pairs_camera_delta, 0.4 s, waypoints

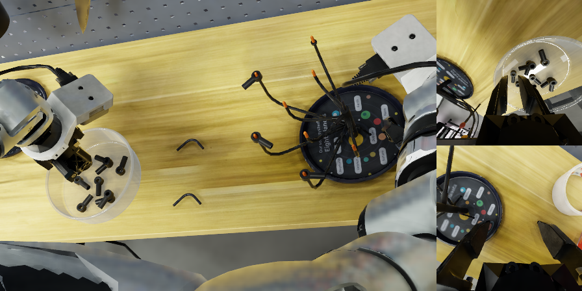R 231 -44 729, 13 -4 99, 82 -56 -13, 82. L -178 18 851, 23 32 92, 68 62 -39, 17. Camera 697, -33 -40 -85

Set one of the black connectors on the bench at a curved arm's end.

R: position x=+2 y=+4 z=+1 rotation rx=-0.7 ry=+0.7 rz=+0.5 | L: position x=+4 y=+2 z=+7 rotation rx=+0.0 ry=+0.3 rz=+0.5 grip=+1
